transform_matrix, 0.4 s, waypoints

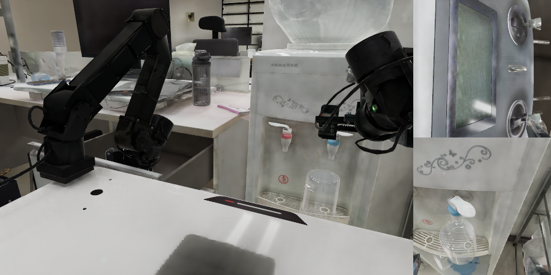R 249 -164 72, 87 9 -48, 11 -99 1, 87. L 302 377 -116, 59 57 -57, 44 36 82, 88. Camera -304 -110 230, 86 40 -33, 42 -91 0
right matrix: 0.476 0.106 0.873 0.249 0.056 -0.994 0.090 -0.164 0.878 0.006 -0.479 0.072; gripper: 0.087
left matrix: -0.675 0.439 0.593 0.302 0.737 0.360 0.573 0.377 0.039 0.823 -0.566 -0.116; gripper: 0.088

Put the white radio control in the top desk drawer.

right matrix: 0.476 0.106 0.873 0.249 0.056 -0.994 0.090 -0.164 0.877 0.006 -0.480 0.072
left matrix: -0.683 0.452 0.574 0.299 0.730 0.410 0.546 0.371 0.011 0.792 -0.611 -0.115
